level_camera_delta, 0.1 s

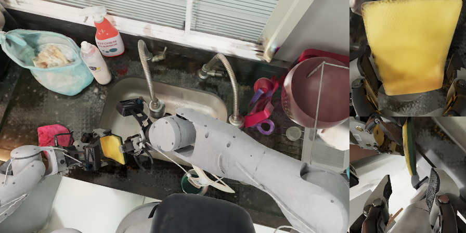R -134 870 134, -60 80 -2, 74 57 35, 48. L -202 953 148, 84 46 30, 7 45 -89, 92. Camera 1094, 0 97 25, 100 0 0

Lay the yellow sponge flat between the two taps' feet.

R500500500500500500501 L508497497502503499461
